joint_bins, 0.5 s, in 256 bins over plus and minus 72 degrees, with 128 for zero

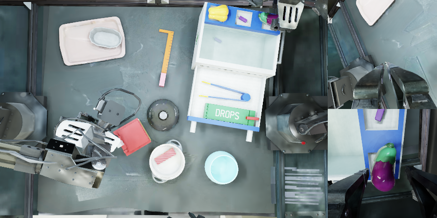R joints -69 -3 17 1 74 -59, 313 -345 164, 1 1 -100, 99 -15 1, 56. L joints -16 4 12 28 104 -76, 20 195 205, 56 33 -76, -33 -75 -57, 0. Camera 1 -1 861, 6 -3 -100, 0 -100 3

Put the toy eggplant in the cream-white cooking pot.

128 128 128 128 128 128 250 128 128 128 128 128 128 0
